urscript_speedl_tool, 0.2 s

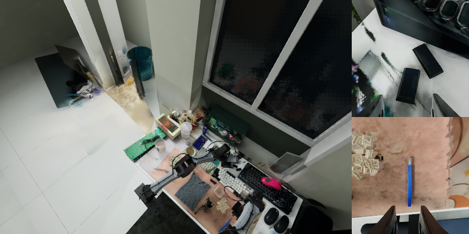R 358 1194 131, -16 98 -11, 63 1 -77, 24. L 431 1291 487, 76 62 -19, -24 0 -97, 44. Camera 1301, 0 81 59, 100 0 0

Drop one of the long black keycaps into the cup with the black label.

speedl(in_tool([0.000, 0.000, 0.000, 0.00, 0.00, 0.00]), a=5) # right
rq_move(192) # right
speedl(in_tool([-0.014, -0.002, 0.026, 0.00, 0.00, 0.00]), a=5) # left
rq_move(142) # left
